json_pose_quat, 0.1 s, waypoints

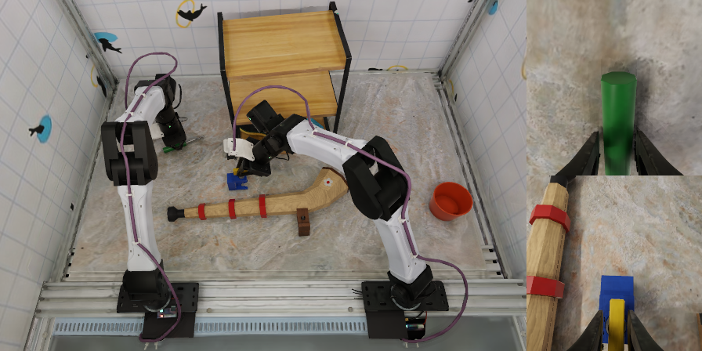R 324 103 87, -6 64 -77, 100 10 0, 17. L 466 313 16, 1 1 -100, 91 41 1, 25. Camera -179 5 951, 49 3 -87, 0 -100 -4
{"right": {"position": [0.324, 0.103, 0.087], "rotation": [0.253, -0.630, -0.697, -0.230], "gripper": 0.017}, "left": {"position": [0.466, 0.313, 0.016], "rotation": [0.001, 0.545, 0.838, 0.005], "gripper": 0.025}}

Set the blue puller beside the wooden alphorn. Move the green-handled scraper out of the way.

{"right": {"position": [0.324, 0.102, 0.081], "rotation": [0.257, -0.620, -0.702, -0.236], "gripper": 0.040}, "left": {"position": [0.468, 0.313, 0.009], "rotation": [0.003, 0.549, 0.836, 0.005], "gripper": 0.045}}
